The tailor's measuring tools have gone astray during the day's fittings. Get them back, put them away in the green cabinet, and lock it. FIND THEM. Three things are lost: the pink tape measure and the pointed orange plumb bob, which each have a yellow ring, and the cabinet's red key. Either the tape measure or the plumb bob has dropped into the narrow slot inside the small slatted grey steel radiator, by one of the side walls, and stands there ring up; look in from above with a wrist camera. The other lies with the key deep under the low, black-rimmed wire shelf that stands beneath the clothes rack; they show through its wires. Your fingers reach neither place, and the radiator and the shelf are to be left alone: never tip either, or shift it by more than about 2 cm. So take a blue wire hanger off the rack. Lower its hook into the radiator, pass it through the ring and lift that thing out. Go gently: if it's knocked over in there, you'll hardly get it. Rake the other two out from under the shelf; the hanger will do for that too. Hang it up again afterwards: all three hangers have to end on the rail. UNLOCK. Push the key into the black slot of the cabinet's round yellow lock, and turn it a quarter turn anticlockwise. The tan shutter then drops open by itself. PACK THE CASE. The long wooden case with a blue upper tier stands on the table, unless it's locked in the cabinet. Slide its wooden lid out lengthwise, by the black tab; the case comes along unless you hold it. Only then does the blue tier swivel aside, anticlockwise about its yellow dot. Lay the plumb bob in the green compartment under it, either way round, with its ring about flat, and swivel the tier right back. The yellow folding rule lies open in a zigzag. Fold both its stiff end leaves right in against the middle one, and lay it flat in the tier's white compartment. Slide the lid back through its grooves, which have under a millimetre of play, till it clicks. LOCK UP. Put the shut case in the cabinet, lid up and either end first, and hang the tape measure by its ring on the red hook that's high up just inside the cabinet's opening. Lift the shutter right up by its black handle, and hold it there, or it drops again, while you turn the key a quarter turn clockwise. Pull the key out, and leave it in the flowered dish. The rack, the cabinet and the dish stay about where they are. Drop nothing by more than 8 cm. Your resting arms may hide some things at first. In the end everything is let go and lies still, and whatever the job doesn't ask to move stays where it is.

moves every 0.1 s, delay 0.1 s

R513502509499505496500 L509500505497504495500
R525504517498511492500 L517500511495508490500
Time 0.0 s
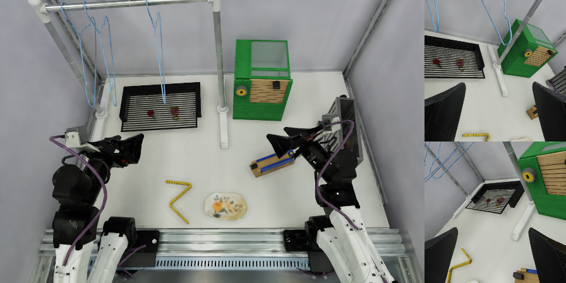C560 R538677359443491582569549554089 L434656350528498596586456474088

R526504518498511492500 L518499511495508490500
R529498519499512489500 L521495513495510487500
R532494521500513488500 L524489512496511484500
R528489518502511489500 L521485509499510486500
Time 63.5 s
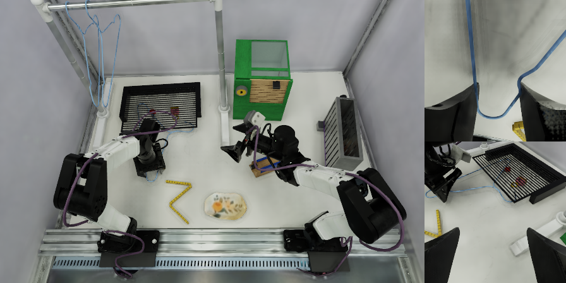C560 R502701368414509550550501587084 L432741358491598519596504527051

hold
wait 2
L498500504504500503490
L496501508509499505490
L495502505510500506490
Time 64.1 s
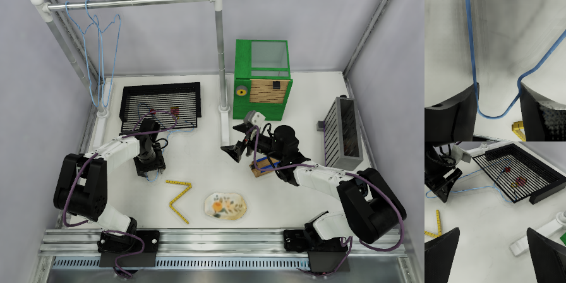C560 R502701368414509550550501587084 L432741359491598520596503527051

L495504499509500506490
L496504492505501505490
L497502490502500503490
L501501494502501503490
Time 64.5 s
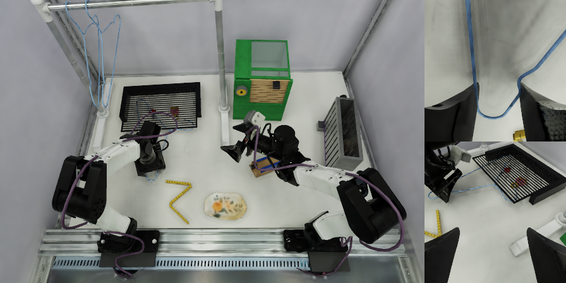C560 R502700368414509550550501587084 L431742360489596525596504527051

L505501496501501503490
L508501497501502503490
L510501499501502502490
L510501501501502502490
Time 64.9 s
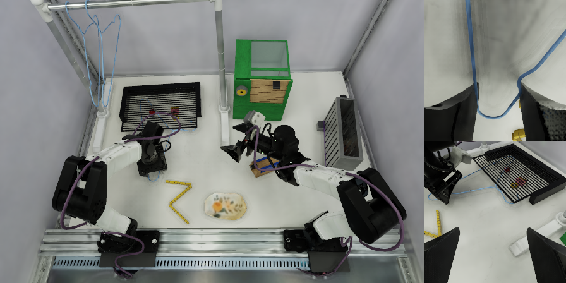C560 R502700368414509550550501587084 L433742360489596526597504524051

L510501503501502502490
L507500501499501502490
L504500497498500502490
L500497493493499503490
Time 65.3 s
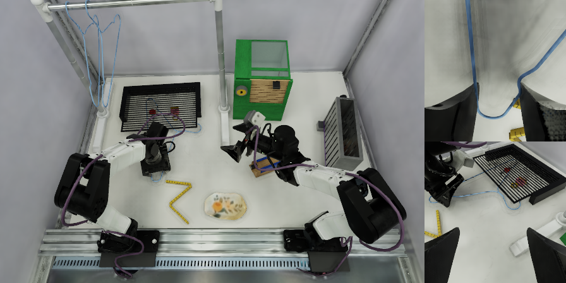C560 R502700368414509550550501587084 L436742360490596526598505520051

L498495487488500503490
L498493488485500502490
L498493488484500501490
L498493489484499501490
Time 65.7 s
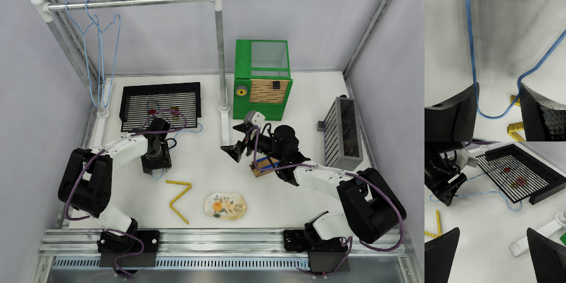C560 R502700368414509550550501587084 L437740361489597520598507519051

L497493491485498501490
L501494488489496501490
L504495483491495501490
L506497474491494501490
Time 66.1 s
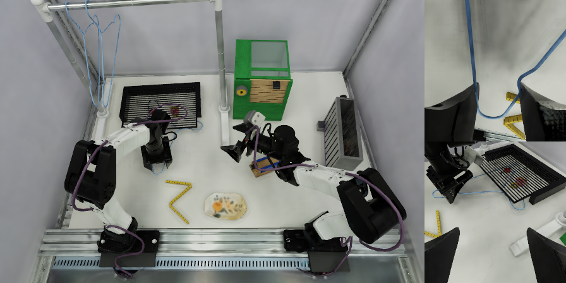C560 R502700368414509550550501587084 L438738363489599513598508521051

L508497469491493501490
L511494464490491500490
L513491458490489500490
L514487452489488500490
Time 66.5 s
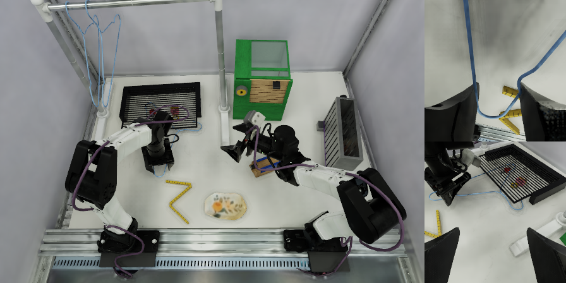C560 R502700368414509550550501587084 L439738360489599510596509525051

L514484448489487500490
L514484447489486500490
L513486447490485500490
L511488447490485501490
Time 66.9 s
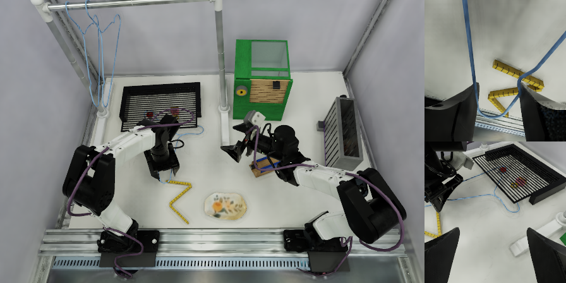C560 R502700368414509550550501587084 L446734351491600503594507534051

L510490447490485501490
L508491448490484500490
L506494448490483500490
L501496457491486501490
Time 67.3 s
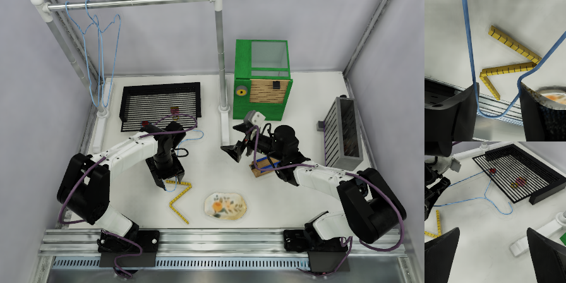C560 R502700368414509550550501587084 L451731341494600499590506544051

L498498458491488501490
L496500460491490502490
L495501458491491502490
L494501464491493502490
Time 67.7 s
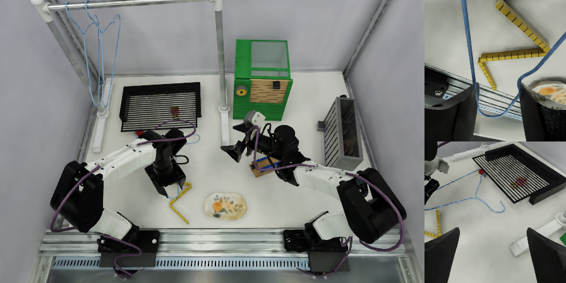C560 R502700368414509550550501587084 L453730335496600496586505551051

L493501467491494502490
L492502468491494502490
L492502467491495502490
L492502467491495502490
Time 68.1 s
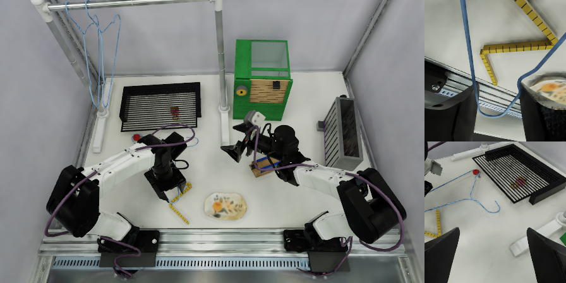C560 R502700368414509550550501587084 L454730330498600495583505555051

L493501467491495502490
L492502467491495503490
L492502468491495503490
L491502472491496503490
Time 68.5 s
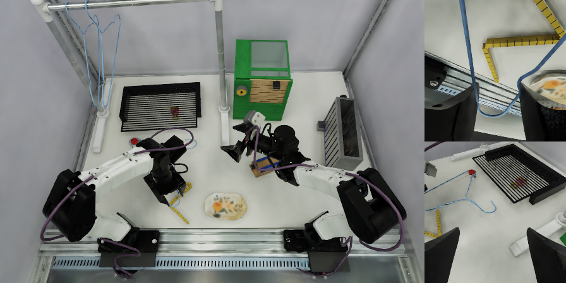C560 R502700368414509550550501587084 L454730328499600494582504557051

L491502475492497503490
L490502476492498504490
L490502476492498504490
L490502477492498504490
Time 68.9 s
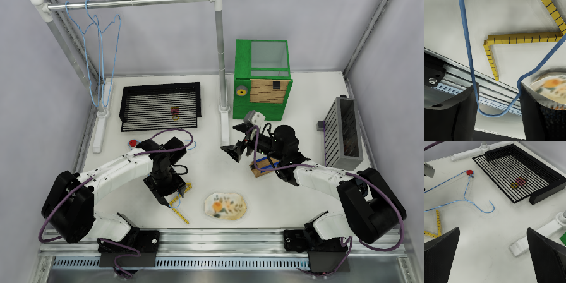C560 R502700368414509550550501587084 L454730326499600493581504559051

L491501480493498503490
L493500486494499502490
L497500491496499501490
L499500496
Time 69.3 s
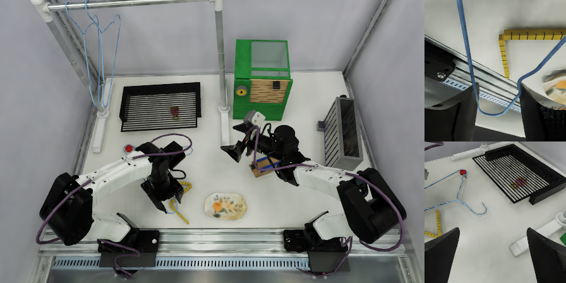C560 R502700368414509550550501587084 L452730321497599488580510560051

hold
hold
hold
hold
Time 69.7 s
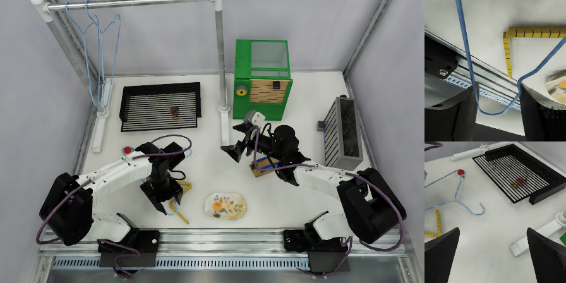C560 R502700368414509550550501587084 L452730320497599486579511560051

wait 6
L499501504506499496490
L498501506512497493490
L495498505515496496490
L495494506516496500490
L499492508515497503490
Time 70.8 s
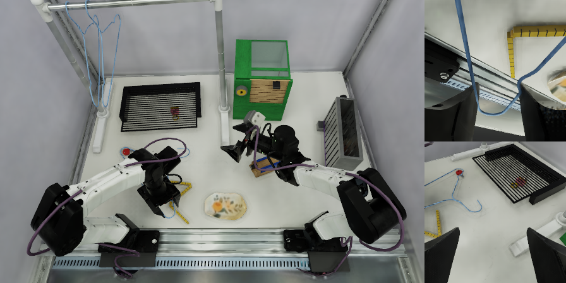C560 R502700368414509550550501587084 L451730318501600492579504562051

L500495505513499507490
L502496508511499504490
L505497512510498501490
L517502518510498499490
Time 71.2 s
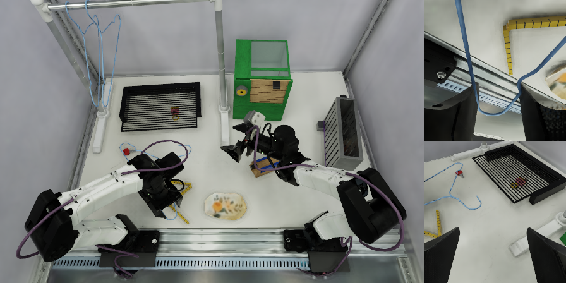C560 R502700368414509550550501587084 L452729317500600499580500560051

L530507522511500498490
L534509523511501498490
L541512522509504498490
L545511521508506497490
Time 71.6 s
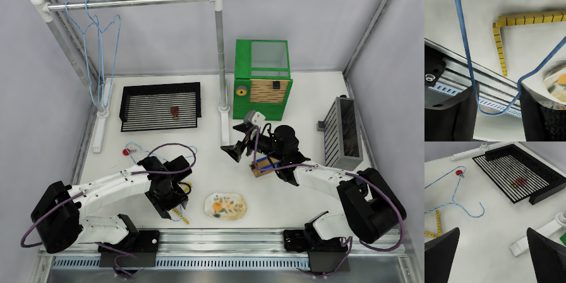C560 R502700368414509550550501587084 L457733317499600500581501558051

L538507523504508496490
L531504524502510495490
L512499529503511495490
L498498533505512496490
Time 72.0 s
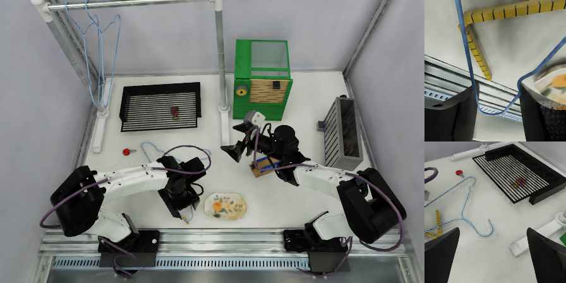C560 R502700368414509550550501587084 L464737318497600498585503552051

L489498536507513497490
L485498536507514498490
L483499536507515498490
L481501536508515499490
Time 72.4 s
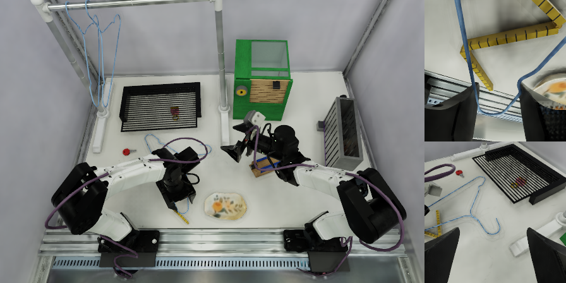C560 R502700368414509550550501587084 L461738326500600498589501545051

L480502536508515499490
L479503536508515500490
L476503537507515501490
L475504537507515501490
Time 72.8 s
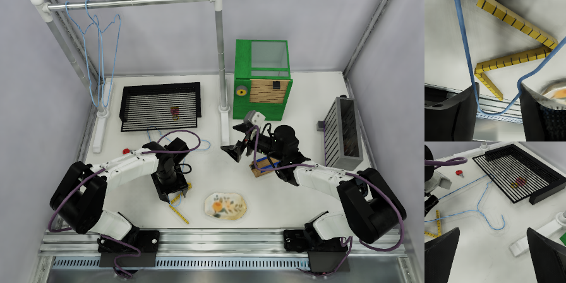C560 R502700368414509550550501587084 L455738332501600499593499537051

L475503538508515501490
L475502539508515501490
L475501541508515501490
L474501542508515501490
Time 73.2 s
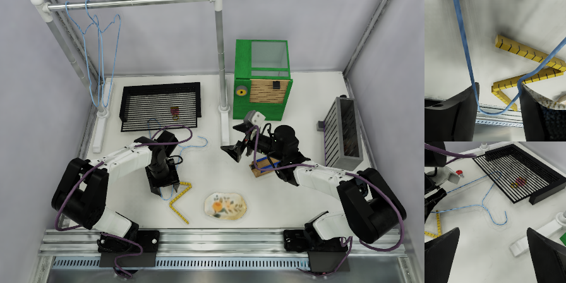C560 R502700368414509550550501587084 L447740339501600500596499526051

L474499545508515500490
L474498546508515500490
L476497545507513500490
L478497543507510501490
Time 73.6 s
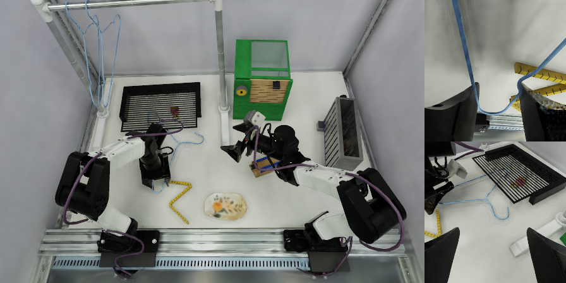C560 R502700368414509550550501587084 L438741347501600500599499517051

L482497538507508501490
L488496531507506500490
L490496529507505500490
L491495528507505500490
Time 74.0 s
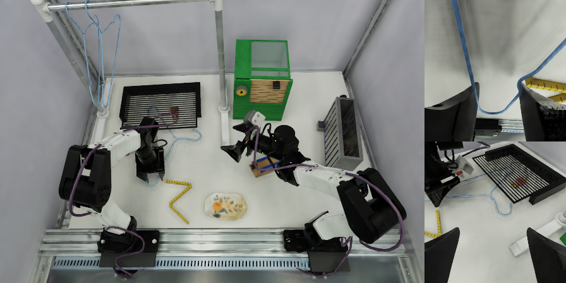C560 R502700368414509550550501587084 L434742353501600500599499511051

L491496529507504500490
L491496529507503500490
L492496528506503500490
L492495528506502500490
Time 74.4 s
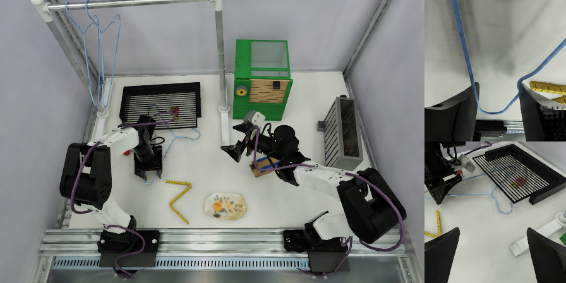C560 R502700368414509550550501587084 L432742355501600500600499509051

L492495527506502500490
L493495524506502501490
L494495522506502501490
L496495520506501501490
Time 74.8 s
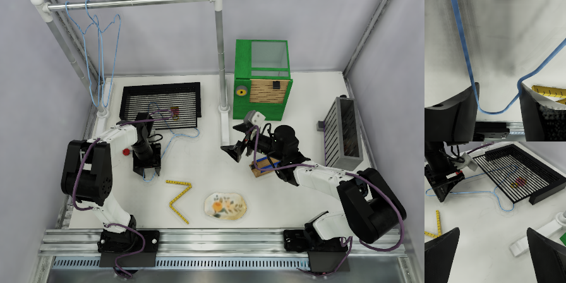C560 R502700368414509550550501587084 L430742358502600500600498507051

L496495519507501501490
L496495519507500501490
L496495519507500501490
L497495518506500501490
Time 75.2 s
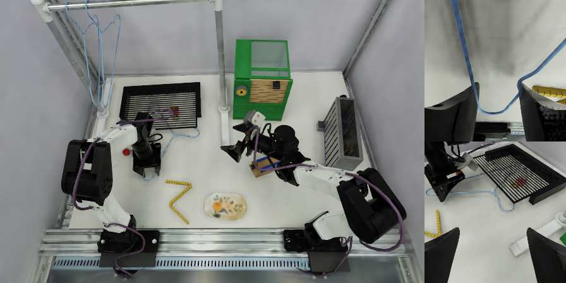C560 R502700368414509550550501587084 L430742358502600501600498507051

L497497515505500501490
L498499508503500501490
L498501502
L498502500
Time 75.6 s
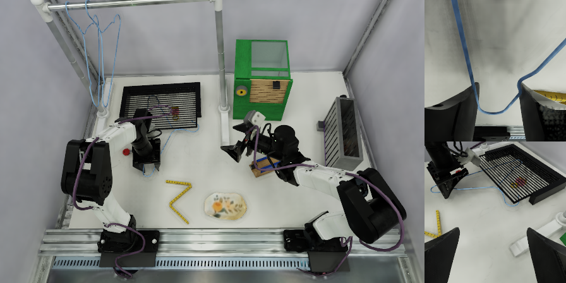C560 R502700368414509550550501587084 L430741362503600505600497506051

hold
hold
hold
L500500498
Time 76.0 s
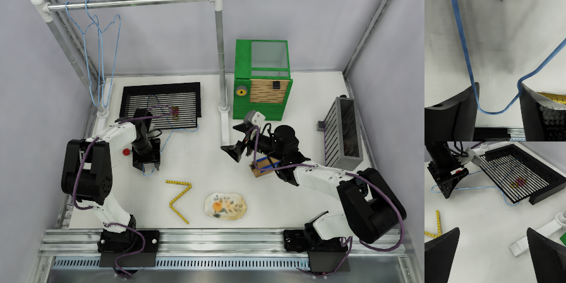C560 R502700368414509550550501587084 L430741363502600506600498506051

L500500498
L500500498
L500500498
L500500498
L500500498
L498503501502501502490
L495507504506502505490
L496507503504505504490
L498506501503508503490
L500502502501510501490
L501501502501511500490
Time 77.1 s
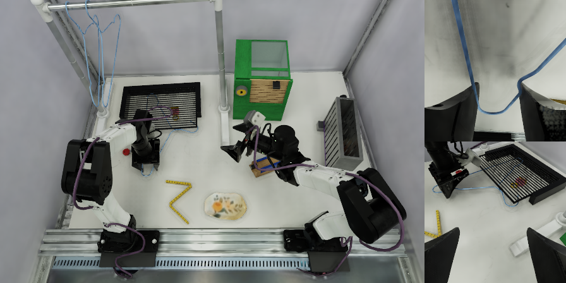C560 R502700368414509550550501587084 L428742364499600509600501504051

L500501502500511500490
L501501504500512500490
L502501505500512499490
L502500507501511499490
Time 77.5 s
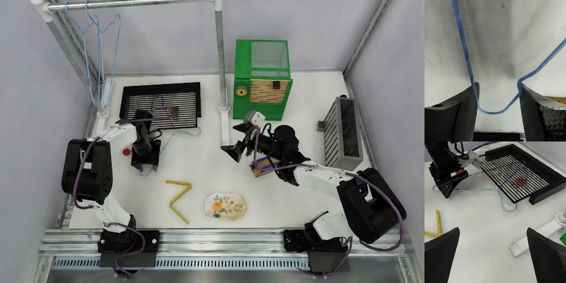C560 R502700368414509550550501587084 L427742364499600508600502497051

L503498509502511499490
L503497511502511498490
L503497511502511498490
L503497511502511498490
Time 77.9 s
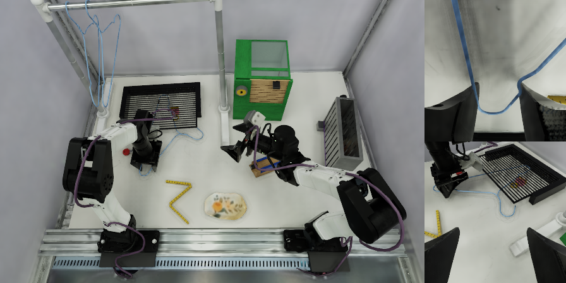C560 R502700368414509550550501587084 L427743364498600507599503488051

L503497510502511498490
L503497510501510498490
L503498510501510497490
L503498510501510497490
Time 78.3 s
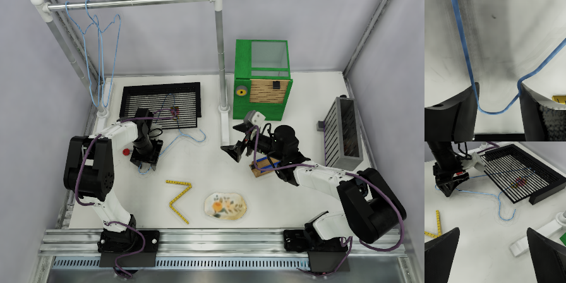C560 R502700368414509550550501587084 L427743367498600508598503478051

L503498508501510497490
L503497508501510497490
L504497506500508497490
L504497504499506497490
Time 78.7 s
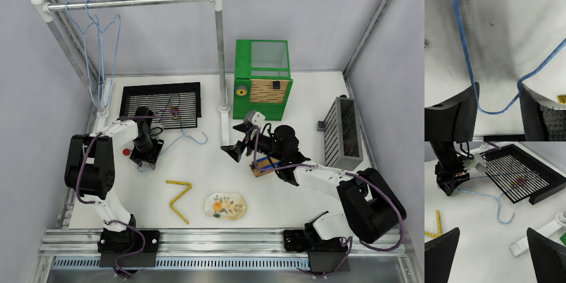C560 R502700368414509550550501587084 L426743368499600508596503471051

L504497499496504497490
L504495495493502498490
L504493494491501498490
L504492493489501498490
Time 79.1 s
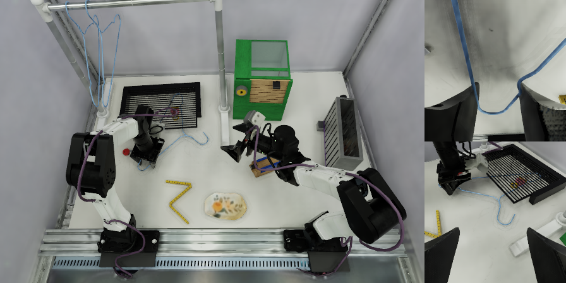C560 R502700368414509550550501587084 L426743369499600506595503468051

L504492494488501498490
L504492495488501498490
L503493495490502497490
L500494493492502498490
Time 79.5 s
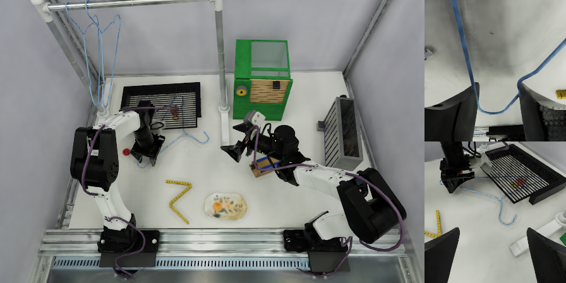C560 R502700368414509550550501587084 L427741371499600499595501468051

L496495487493503498490
L493496484494505498490
L490496479494506499490
L488495474493507499490
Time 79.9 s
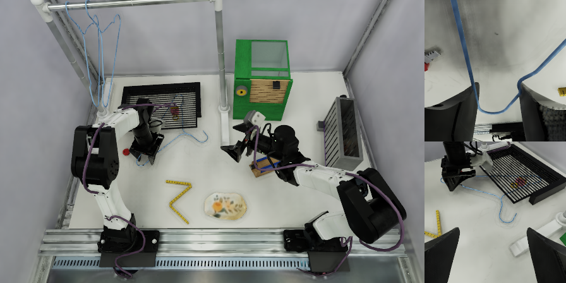C560 R502700368414509550550501587084 L425740372499600497594500466051

L484494466493508499490
L481492462493509499490
L478490459494510500490
L476489459494510500490
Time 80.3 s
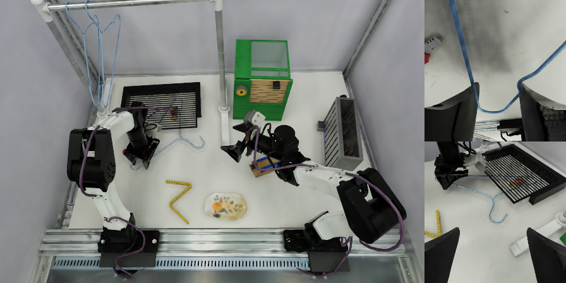C560 R502700368414509550550501587084 L420740366499600494592499461051

L476489460495511500490
L475489460495511500490
L475490462495511500490
L476490462496512500490
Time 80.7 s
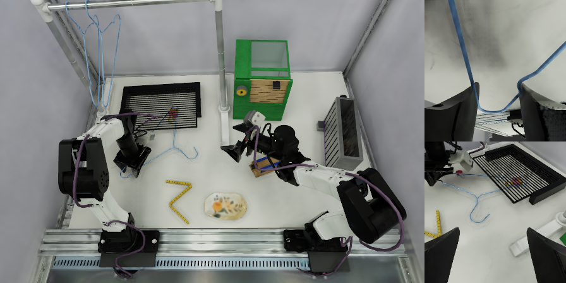C560 R502700368414509550550501587084 L412738357498600491589498455051

L476492464496512500490
L476492464496512500490
L476494465496513500490
L476495465496513500490
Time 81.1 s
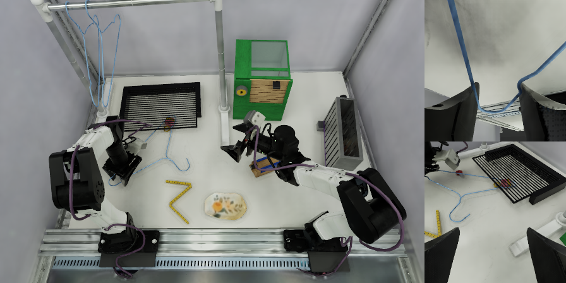C560 R502700368414509550550501587084 L404737349496599490586498448051

L477496464496513500490
L477496465496513500490
L485497473496511499490
L488498474496510499490
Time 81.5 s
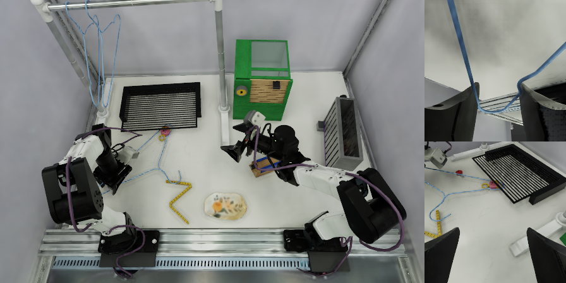C560 R502700368414509550550501587084 L396736341494599489582498442051

L491499476497508499490
L492500474497507499490
L494499479497505499490
L496499482497505499490
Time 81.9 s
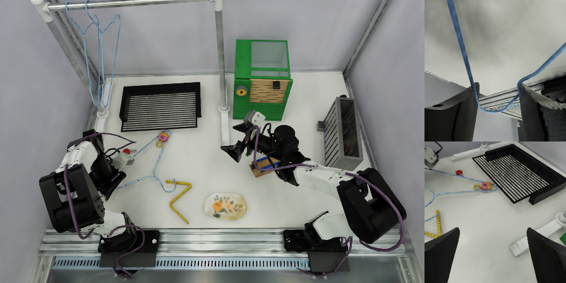C560 R502700368414509550550501587084 L392736337494599488579498439051

L497500483497504499490
L498500482497504499490
L498500482498503499490
L498500483498503499490
